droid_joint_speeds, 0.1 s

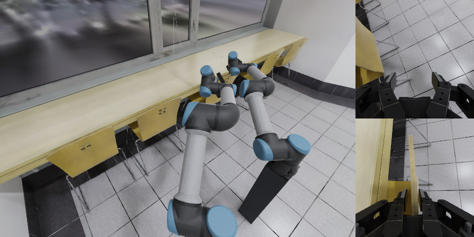R joints -216 -17 24 -126 -105 53, 844 -836 88, 22 -48 -85, -97 0 -25, 20. L joints -230 -36 49 -130 -110 62, 629 -374 169, 1 -55 -84, -89 38 -25, 60. Camera -70 564 941, 58 -46 -68, -62 -78 0

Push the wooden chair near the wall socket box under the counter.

[0.00, 0.01, -0.02, 0.01, 0.00, 0.00, 0.76, 0.00, 0.00, 0.00, 0.00, 0.00, 0.00, 0.29]
